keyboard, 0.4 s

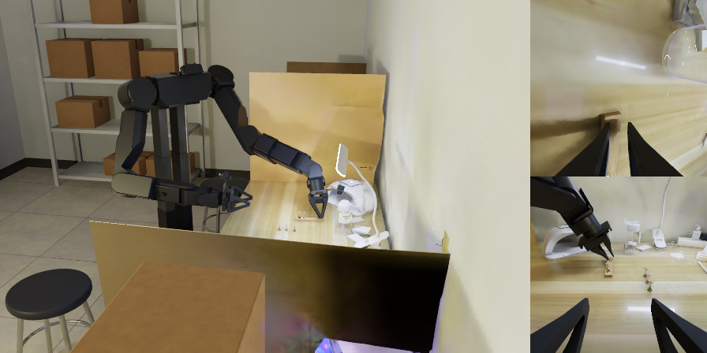R -64 714 1693, 99 5 -13, -13 -1 -99, 61. L 212 773 1691, 14 86 -48, 1 -49 -87, 17. Camera 797, 0 34 94, 100 0 0

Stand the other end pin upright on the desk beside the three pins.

R> d27 f7 w2 i1 q1 j4 x28 L> d1 r2 s2 x1
